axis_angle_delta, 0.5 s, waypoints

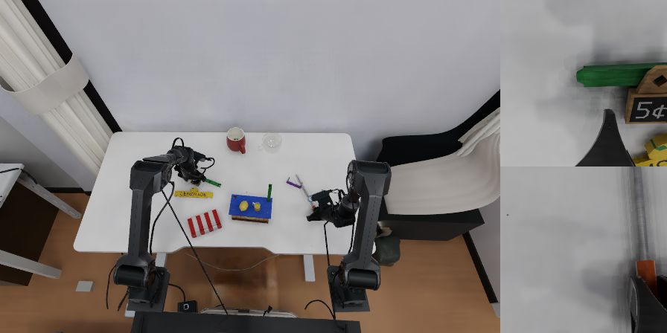R 310 -285 14, 47 19 -86, 38 -93 0, 11. L 444 249 22, 1 0 -100, -40 -92 -1, 50. Camera -135 -16 1090, 52 1 -85, 1 -100 -1

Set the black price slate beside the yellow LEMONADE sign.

right gripper: 0.0
left position: 0.6 -0.3 -0.4; rotation: -0.53 -0.81 0.24 2.0; gripper: 5.0
